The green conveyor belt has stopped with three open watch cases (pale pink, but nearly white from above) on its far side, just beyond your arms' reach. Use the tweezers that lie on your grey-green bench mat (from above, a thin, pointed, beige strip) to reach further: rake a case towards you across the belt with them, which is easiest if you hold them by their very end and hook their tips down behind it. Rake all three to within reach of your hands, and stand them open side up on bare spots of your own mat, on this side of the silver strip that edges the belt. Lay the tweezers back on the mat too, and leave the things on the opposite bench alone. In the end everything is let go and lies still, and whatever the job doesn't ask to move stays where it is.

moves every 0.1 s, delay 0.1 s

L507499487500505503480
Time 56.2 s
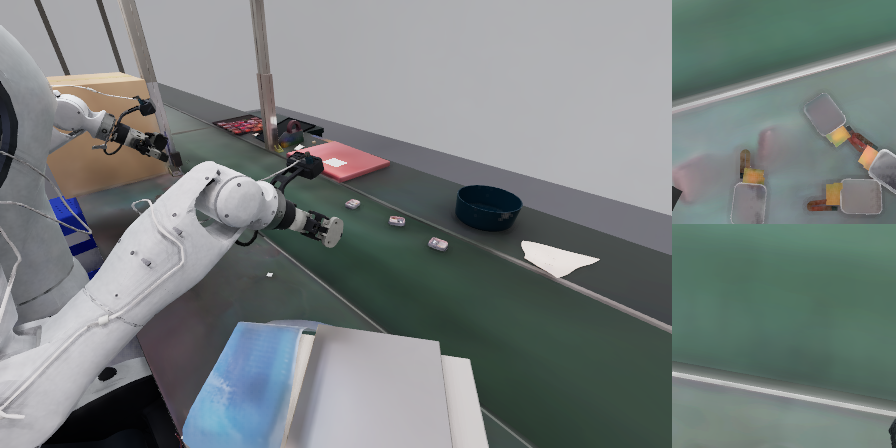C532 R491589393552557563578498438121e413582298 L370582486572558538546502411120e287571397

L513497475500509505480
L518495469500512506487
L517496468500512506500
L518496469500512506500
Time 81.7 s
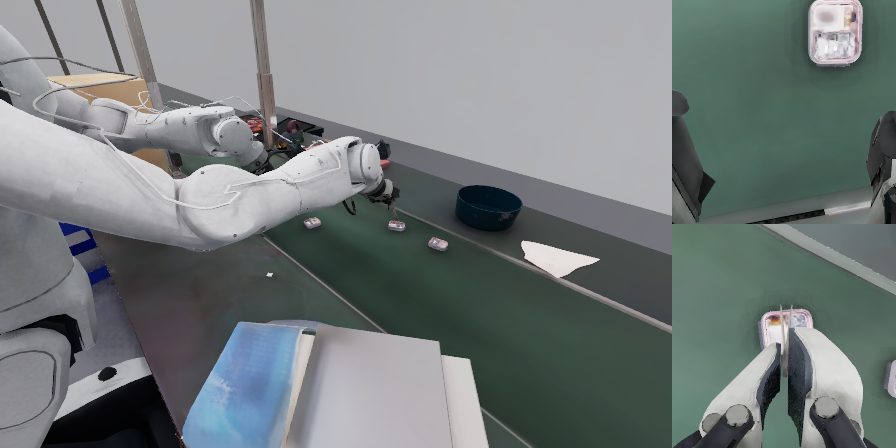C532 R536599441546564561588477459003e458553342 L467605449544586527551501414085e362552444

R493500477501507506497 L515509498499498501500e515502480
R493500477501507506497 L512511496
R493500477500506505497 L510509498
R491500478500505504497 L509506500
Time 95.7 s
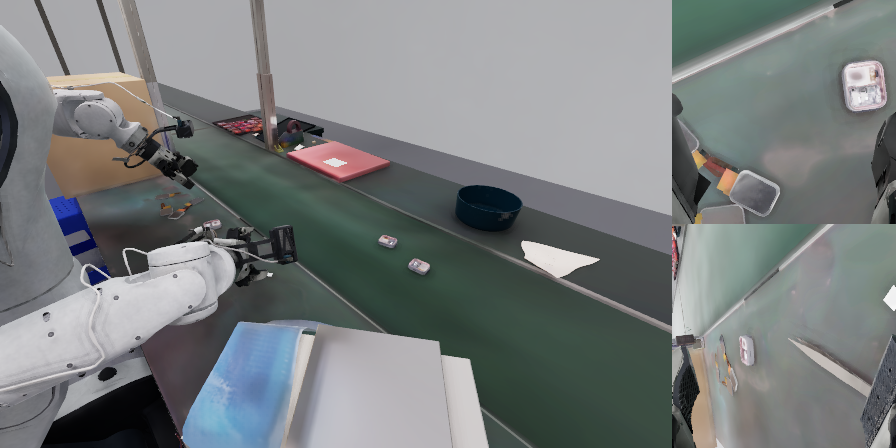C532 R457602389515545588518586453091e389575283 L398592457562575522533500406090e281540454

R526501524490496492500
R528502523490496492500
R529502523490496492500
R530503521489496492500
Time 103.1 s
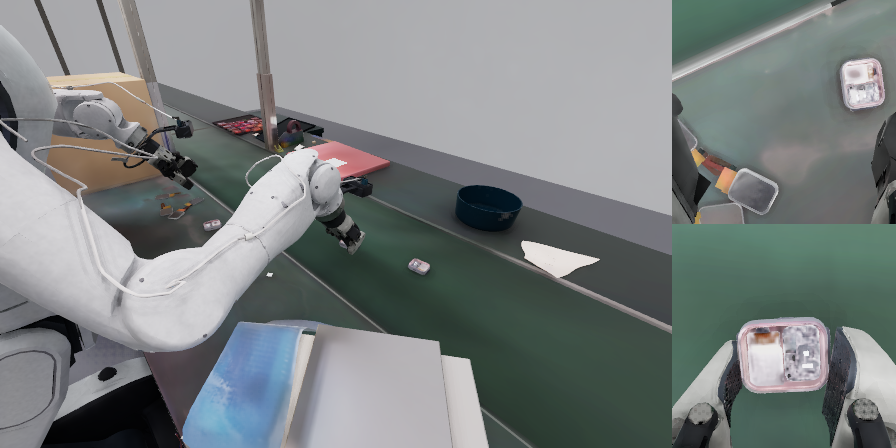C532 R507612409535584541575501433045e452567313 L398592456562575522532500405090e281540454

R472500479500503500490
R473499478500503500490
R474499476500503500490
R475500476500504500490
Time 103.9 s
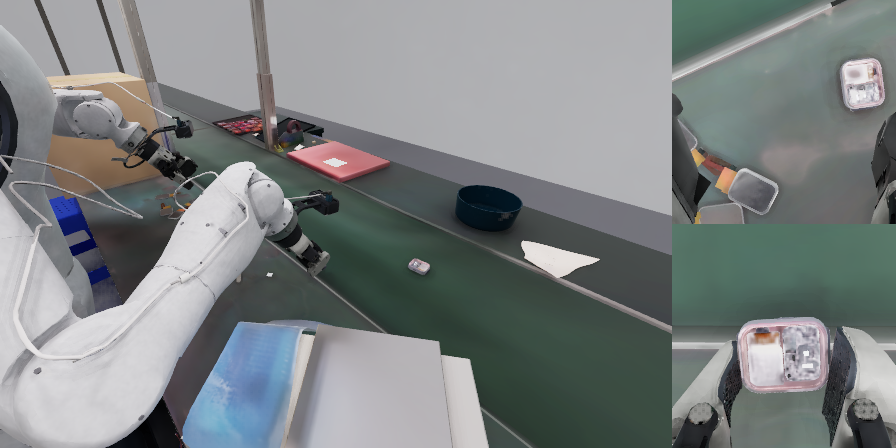C532 R487612389540584536566501425045e444568291 L398592456562575522532500405090e281540454

R482501481500502500490
R485502483
R488504486500501499490
R490506488
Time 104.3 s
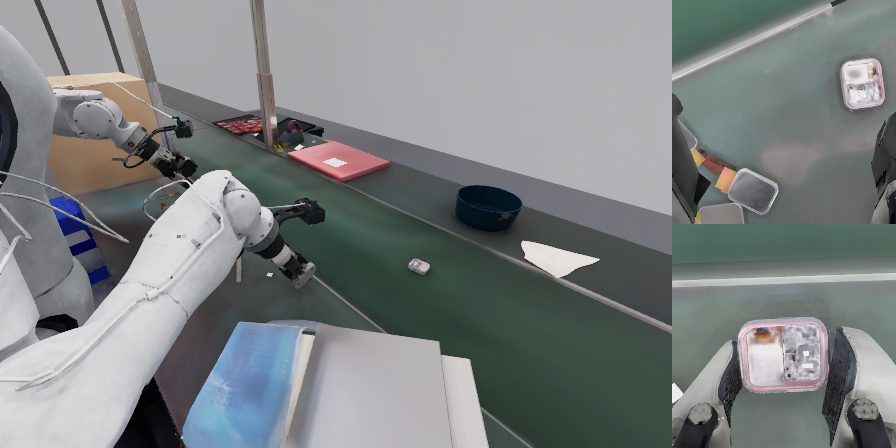C532 R481613381541584535564501423045e441566283 L398592456562575522532500405090e281540454

R494504494e489505496
R496504496500501500490e488507499
R495506498
R496505498
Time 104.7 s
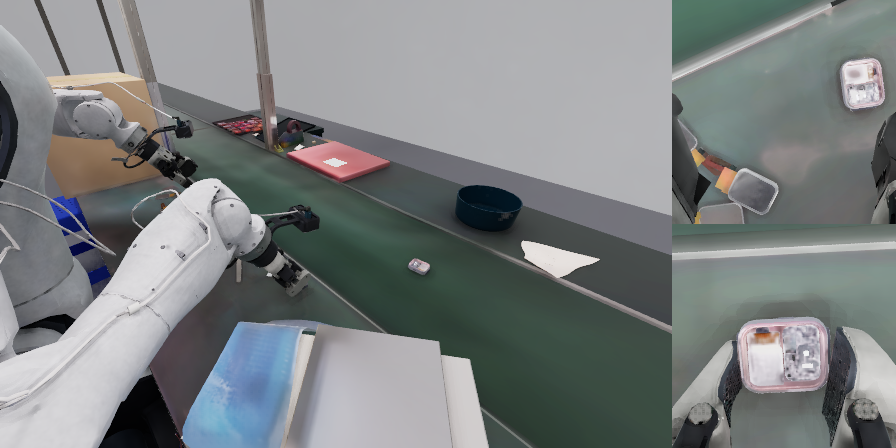C532 R478615378542584534563500422045e437567280 L398592456562575522532500405090e281540454

R498504499
R498505499
R498505499e490506501
R498505499e488507501
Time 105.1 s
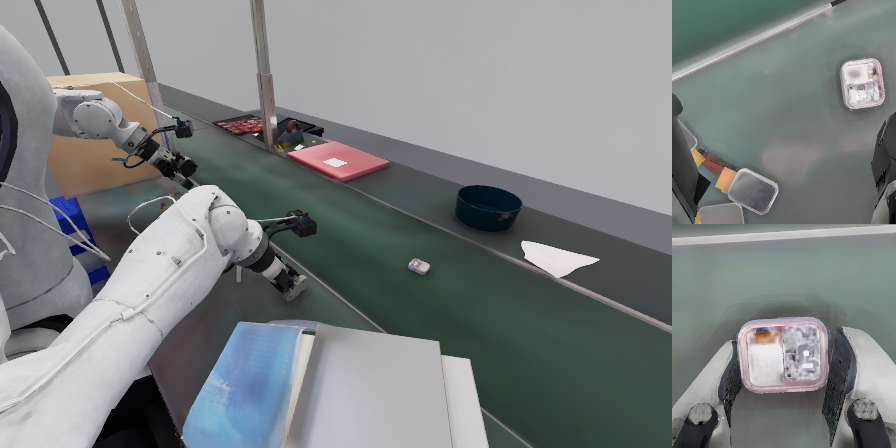C532 R477617377542584534563500422045e435568279 L398592456562575522532500405090e281540454

R498506499
R498505500
R499502500
hold
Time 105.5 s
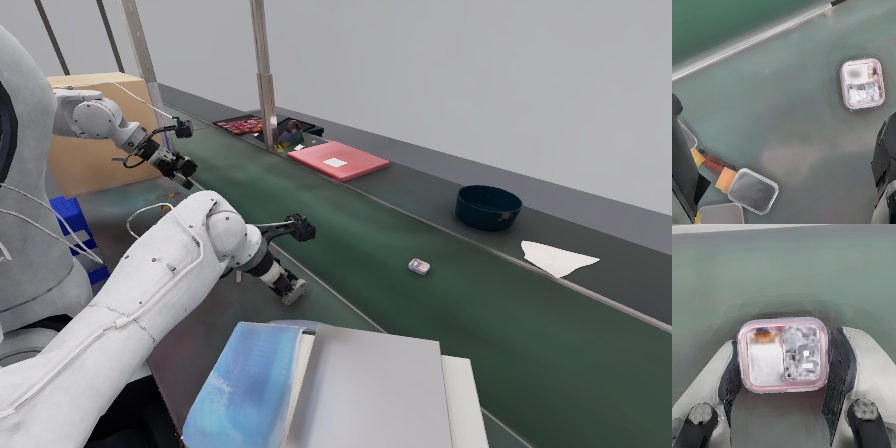C532 R477619377542584534563500422045e432569279 L398592456562575522532500405090e281540454

hold
hold
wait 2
R500499501500500500524
R500499501500500500524
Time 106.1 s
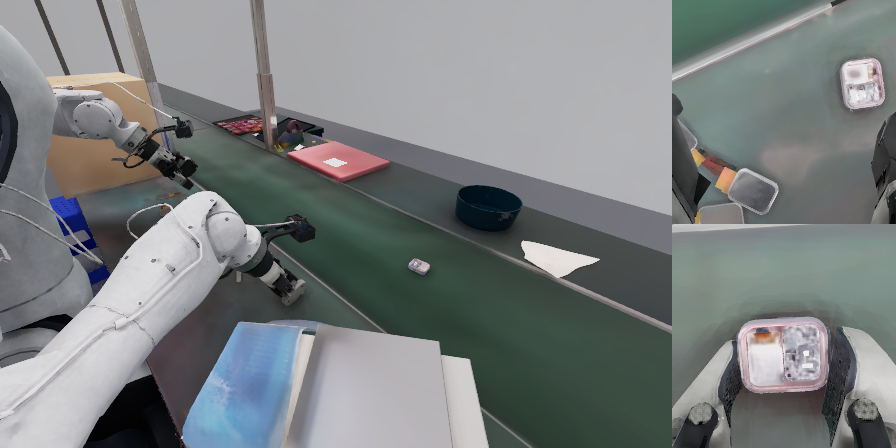C532 R477619377542584534563500422046e432569279 L398592456562575522532500405090e281540454

R501499501500500500520
R500500501500500500505
hold
hold
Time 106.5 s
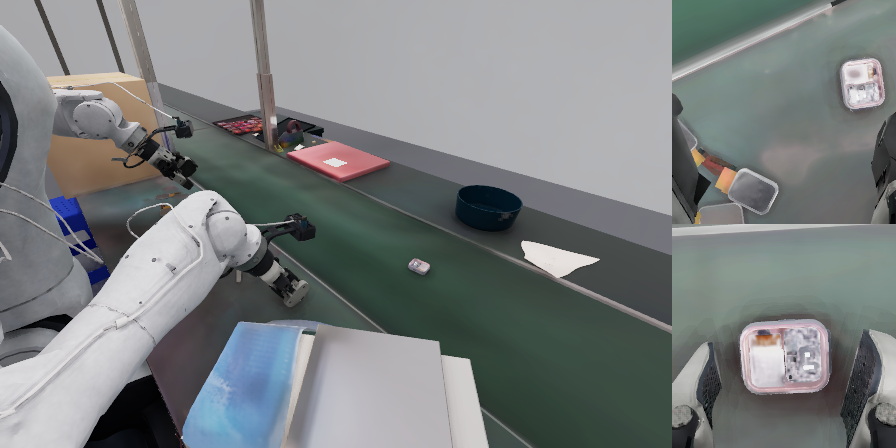C532 R477619377542584534563501422068e432569279 L398592456562575522532500405090e281540454

hold
R501483500504500496500
R502466500507500492500
R513464503506499492521
R523471506504499495521e502502504
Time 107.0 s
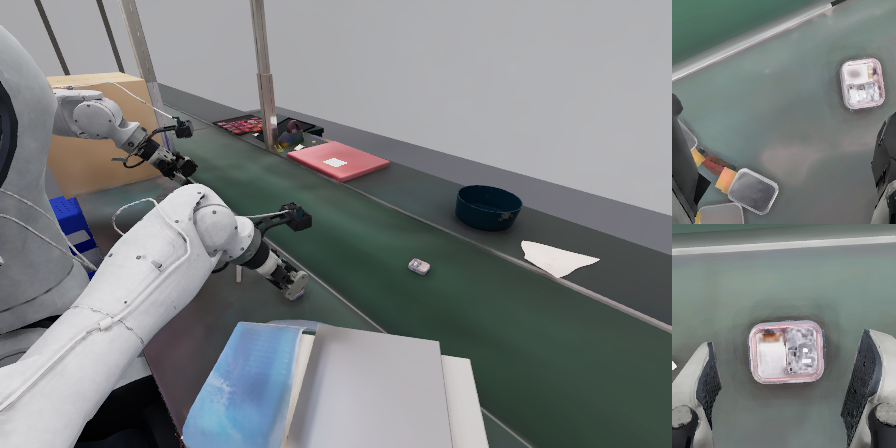C532 R478611377547579539563501422072e432568277 L398592456562575522532500405090e281540454

R530477508501500498513e509505514
R532482509499500501500
R534484510499500502500
R535484510499500501500
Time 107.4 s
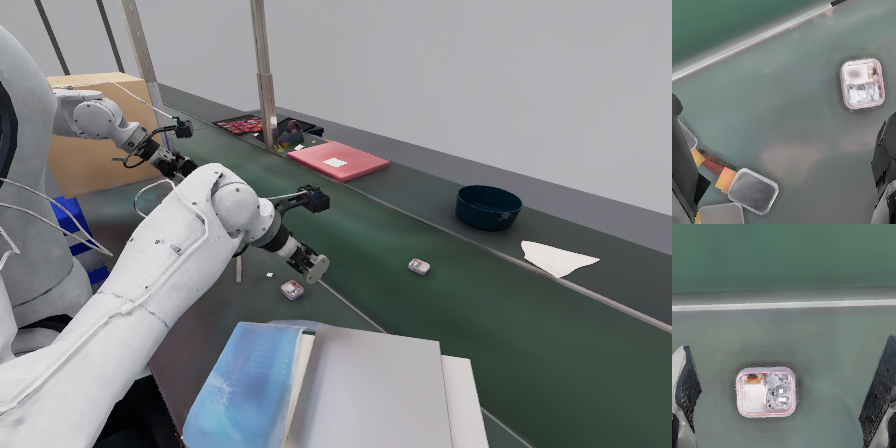C532 R488603381547579540564501423088e436568282 L398592456562575522532500405090e281540454

R535487510499500501500
R534489510499500502500e528489518
R534492511498500502500e528487517
R537494509498499501500
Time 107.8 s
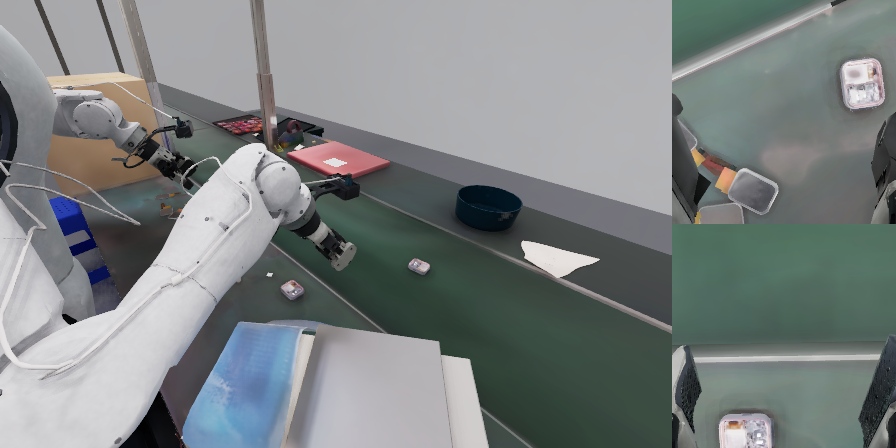C532 R501599385544581539565502424089e446566290 L398592456562575522532500405090e281540454

R535498510498499502500
R535501510
R533503511499500502500
R533506510e517489520
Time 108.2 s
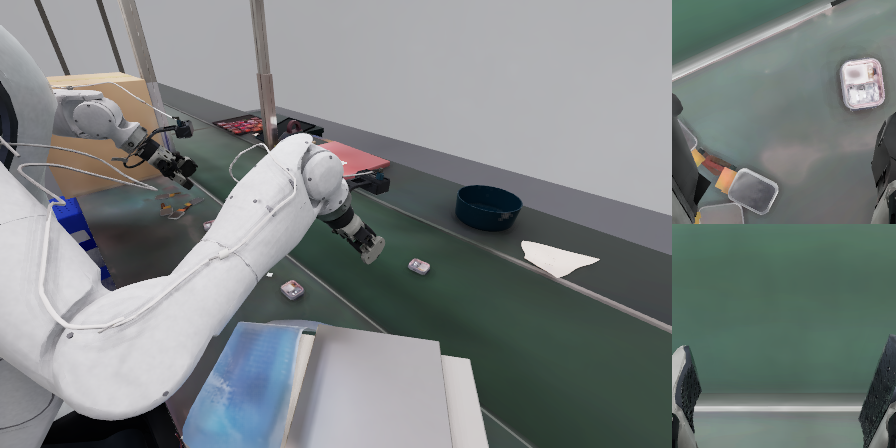C532 R515599388542583537566501425089e453563299 L398592456562575522532500405090e281540454

R533509510499500501500e516489520
R533511508
R529511509499500501500
R526512508
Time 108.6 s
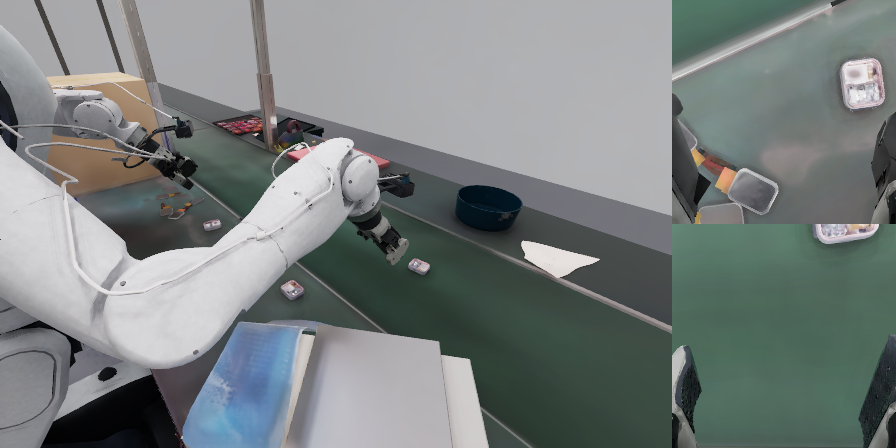C532 R528603392540584536566501425089e458560307 L398592456562575522532500405090e281540454

R523511507
R520511506499500501500
R517509506
R515507505
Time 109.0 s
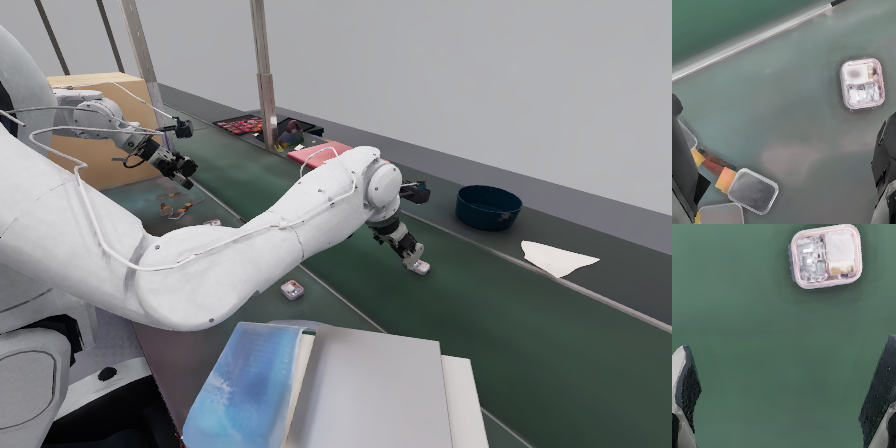C532 R537608395539585535566500425089e460558315 L398592456562575522532500405090e281540454

R509504503
R507504502
R508504503
R506503502
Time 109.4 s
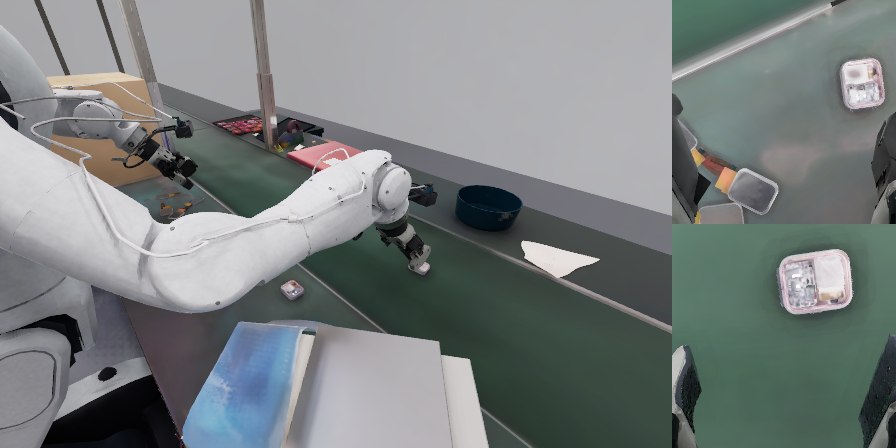C532 R541610396539585535566501425089e462556320 L398592456562575522532500405090e281540454

R506502502500500501500
R506503502
R506502502
R505502502
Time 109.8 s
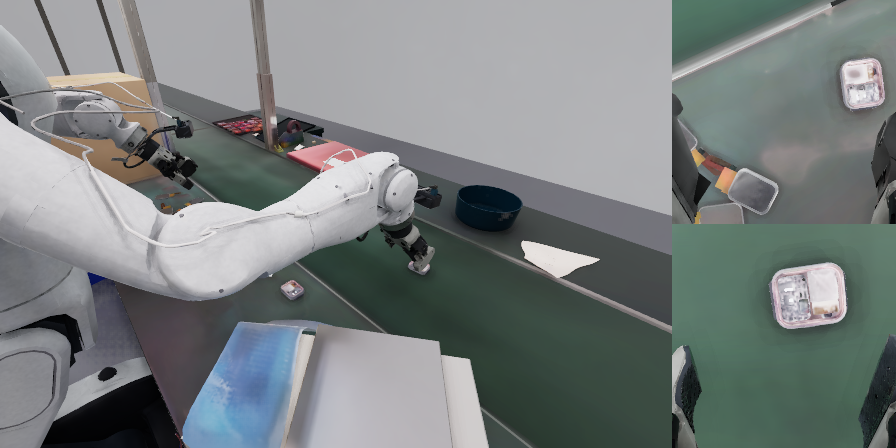C532 R543611397538586535566501425089e462555323 L398592456562575522532500405090e281540454

R506503502
R505502502
R502501501
hold
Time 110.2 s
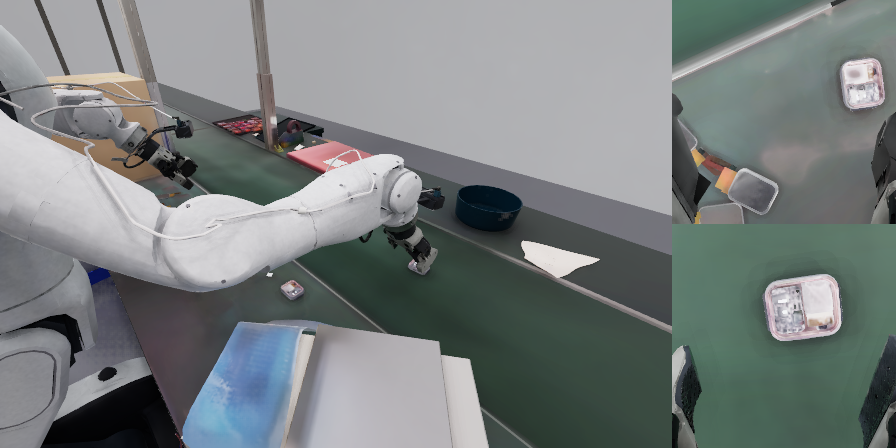C532 R545612397538586535566501425089e463554325 L398592456562575522532500405090e281540454

hold
hold
R506504502500497500489
R511508503500494500489
R512508502500495500493
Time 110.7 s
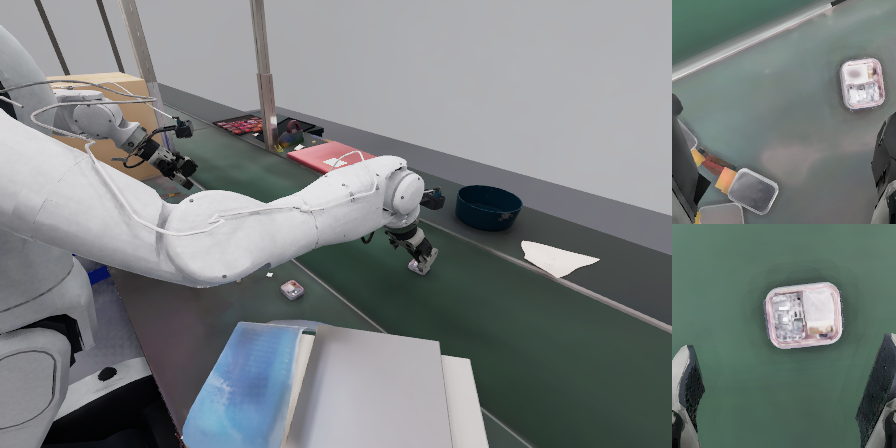C532 R546614398537586536569501428082e463552327 L398592456562575522532500405090e281540454

R510508501500496500500
R505505501
R503505500499499500500
R503506501
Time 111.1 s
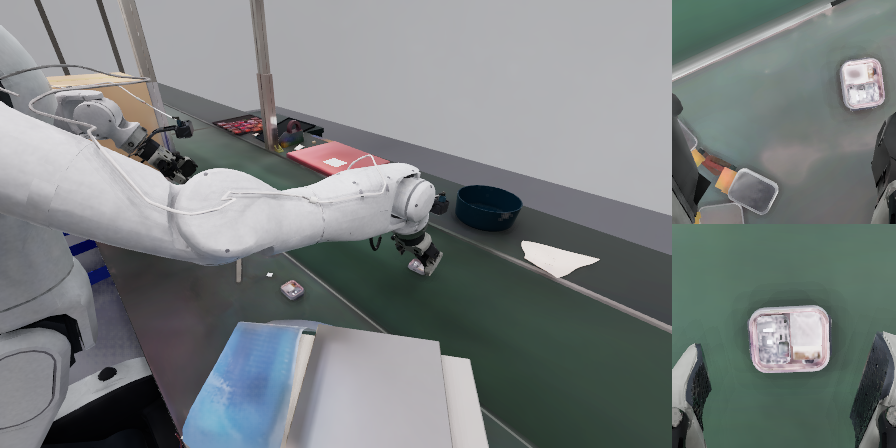C532 R549617399535586538573501431078e465549332 L398592456562575522532500405090e281540454

R502505501
R501504500500499501500
R501505500
R501504499
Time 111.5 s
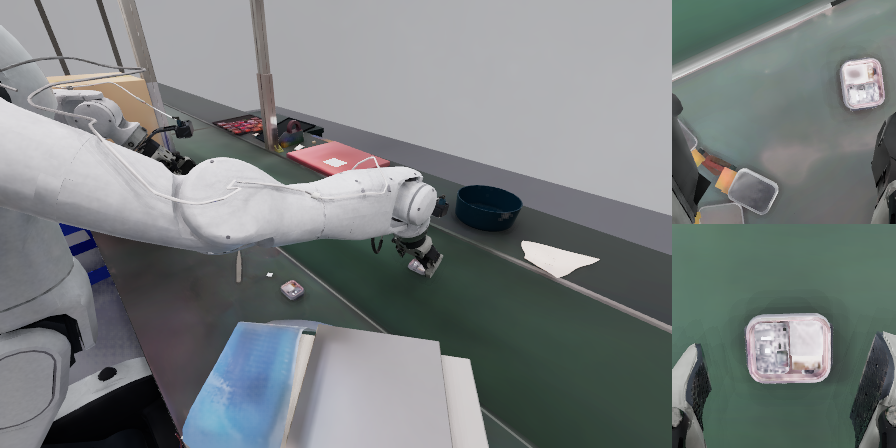C532 R550619399534586538574501432078e465547335 L398592456562575522532500405090e281540454

R500505500
R501506501
R500504500
R500500500500500500460e499502499
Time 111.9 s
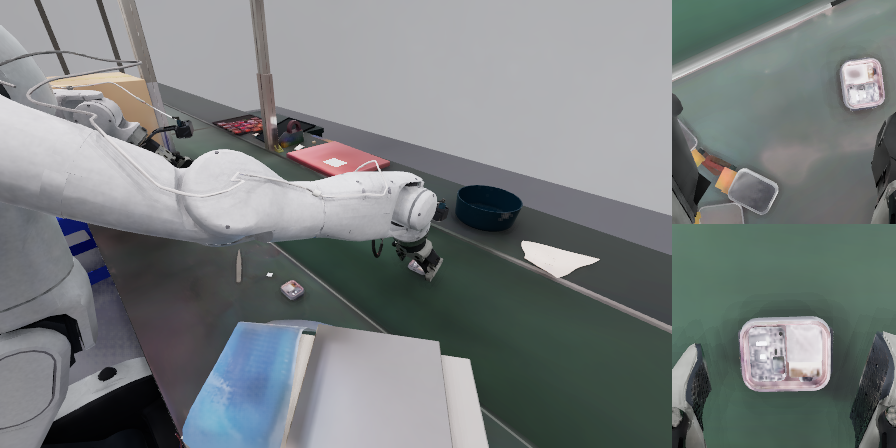C532 R550621399533586538574501433078e465545337 L398592456562575522532500405090e281540454

R500500500500500500460
R499501500501500500460
R499501500500500500460
R500501499500501500460
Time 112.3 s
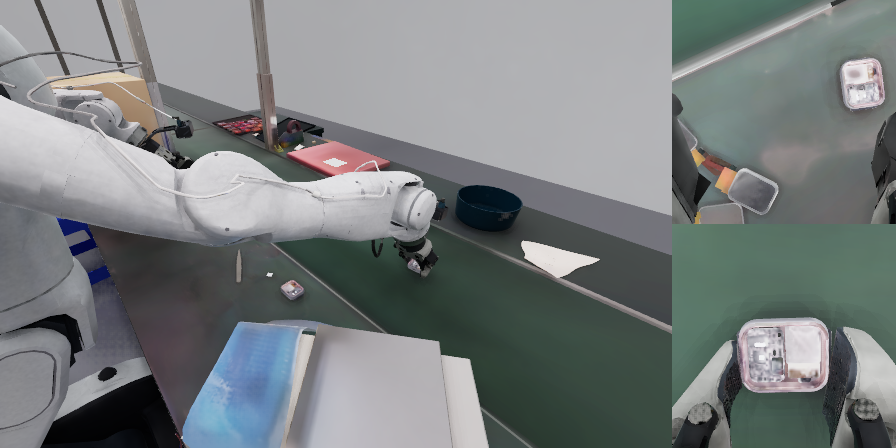C532 R550621399534586538574501433045e465546337 L398592456562575522532500405090e281540454

R500501499500501500460
R500501499500500500460
hold
hold
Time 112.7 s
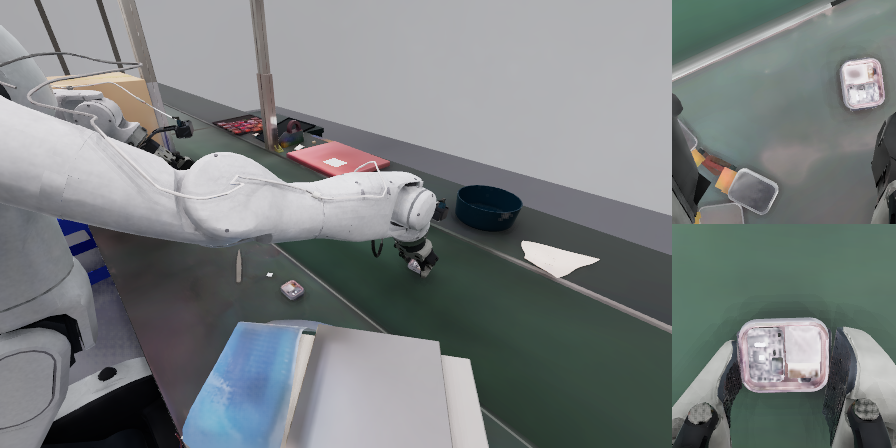C532 R550621399534586538574501432045e465546336 L398592456562575522532500405090e281540454

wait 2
R492484502
R484468505500498500490
R477472513501495499490
R472486515501494499490
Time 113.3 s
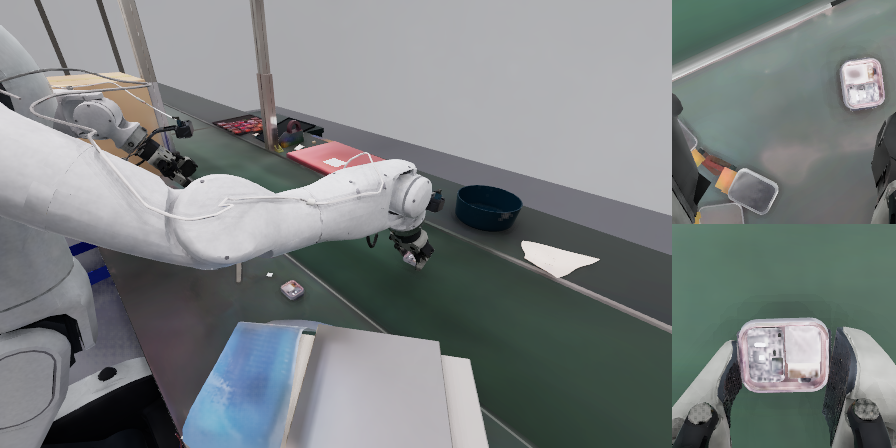C532 R546614400533586538574501433045e464551330 L398592456562575522532500405090e281540454

R467497515501494500490
R468498514501494499490
R468498514500494499490
R467499515500494500490
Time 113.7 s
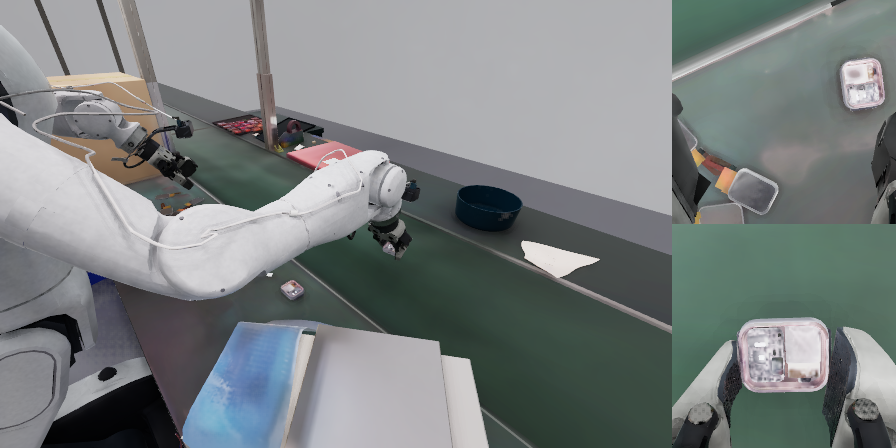C532 R533612405530586541579501439045e461557324 L398592456562575522532500405090e281540454

R467499515500494500490
R467499515500494500490
R466499515501493500490
R466499514501493500490
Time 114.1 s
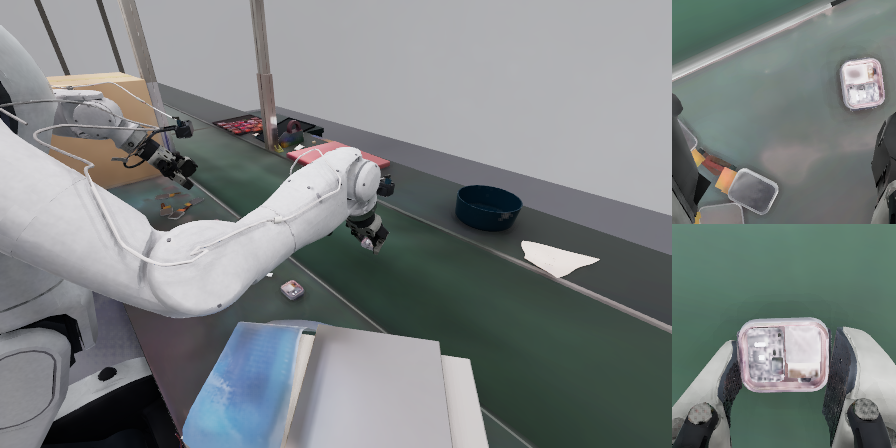C532 R520612410527586543584501446045e458561321 L398592456562575522532500405090e281540454

R466499513500494500490
R466499513500494500490
R465499513501493500490
R465499512501494500490
